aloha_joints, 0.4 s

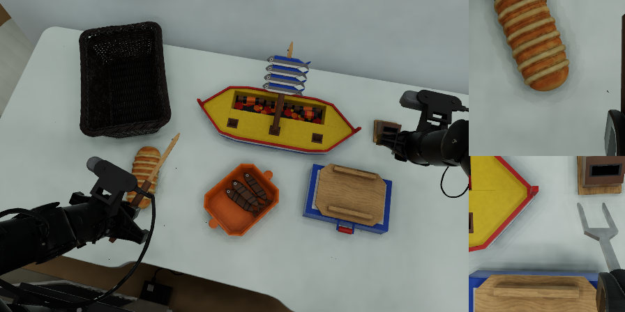R joints -1 118 -76 9 33 -8, 460 -274 154, 31 6 -95, 1 -100 -6, 14. L joints -28 79 -20 29 13 -40, 221 207 156, 41 -12 -91, -26 -96 1, 14. Camera 116 -16 823, 36 8 -93, 23 -97 0
[-0.489, 1.370, -0.348, 0.500, 0.223, -0.705, 0.14, -0.013, 2.052, -1.319, 0.155, 0.581, -0.141, 0.14]

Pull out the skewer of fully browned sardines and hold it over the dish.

[-0.488, 1.359, -0.364, 0.515, 0.246, -0.724, 0.00, -0.035, 2.133, -1.406, 0.096, 0.562, -0.170, 0.00]
